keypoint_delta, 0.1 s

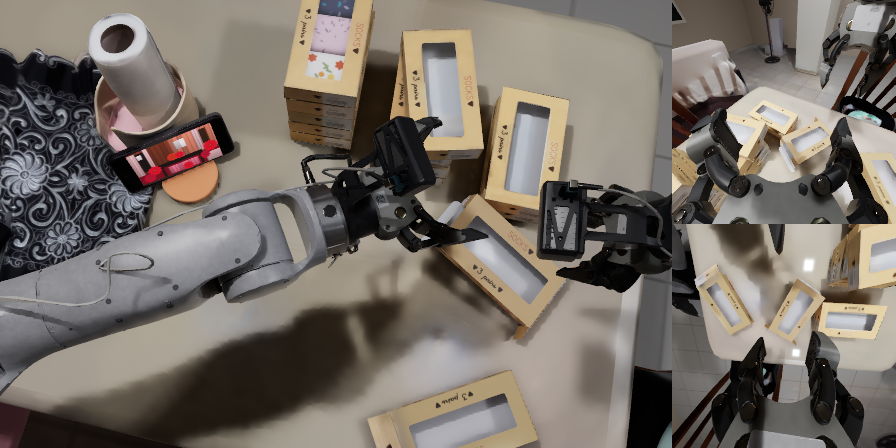R 251 640 138, -43 90 5, 15 1 99, 57. L 140 625 212, 93 12 34, 34 3 -94, 121. Camera 884, 0 97 25, 100 0 0

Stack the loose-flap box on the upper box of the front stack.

R500500500500500505499500496 L502500500498500504501500496
